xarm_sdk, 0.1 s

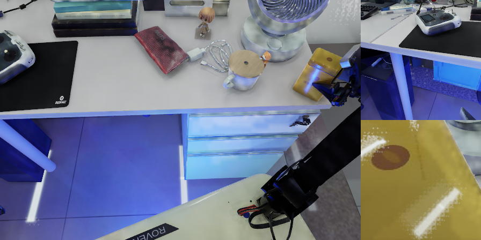R 237 -588 64, 82 34 -46, 40 -92 4, 59. L 235 301 108, 98 5 -21, 4 -100 -6, 87. Camera -38 -58 597, 48 -19 -86, -37 -93 0
right.set_servo_cartesian([237.1, -588.0, 63.6, 175.1, -62.3, 27.9])
right.set_gripper_position(576)
left.set_servo_cartesian([235.4, 301.1, 107.8, -164.8, -77.1, -12.7])
left.set_gripper_position(850)

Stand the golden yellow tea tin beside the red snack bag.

right.set_servo_cartesian([238.2, -585.7, 95.9, 175.4, -62.6, 27.6])
right.set_gripper_position(177)
left.set_servo_cartesian([235.4, 301.1, 108.1, -164.7, -77.2, -12.7])
